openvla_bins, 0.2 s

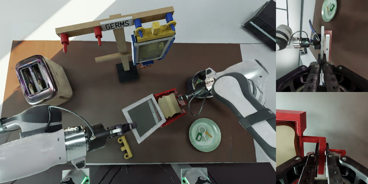R 246 34 661, -51 35 79, 75 -26 61, 12. L -18 126 436, 83 -8 56, -50 33 80, 6. Camera 763, 2 -15 -99

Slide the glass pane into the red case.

128 128 128 128 128 128 1 128 128 128 128 128 128 0
